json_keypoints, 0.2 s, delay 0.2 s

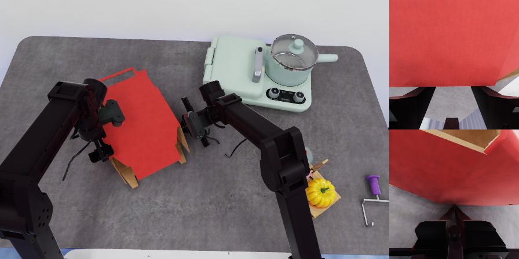R 454 19 14, 1 72 -69, 78 42 45, 0. L 352 248 97, -3 5 -100, -88 -47 1, 70. Camera 0 2 850, 48 -4 -88, -2 -100 3
{"right": {"points": [452.3, -67.5, 96.6, 445.9, 15.0, 9.1, 461.5, 23.5, 18.2]}, "left": {"points": [355.5, 242.4, 217.0, 312.0, 226.8, 97.5, 391.2, 269.0, 96.9]}}

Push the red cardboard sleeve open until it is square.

{"right": {"points": [430.4, -106.4, 116.4, 395.9, -35.8, 14.5, 470.5, 0.4, 56.8]}, "left": {"points": [343.3, 261.8, 250.0, 307.2, 233.2, 130.3, 386.9, 275.6, 130.2]}}
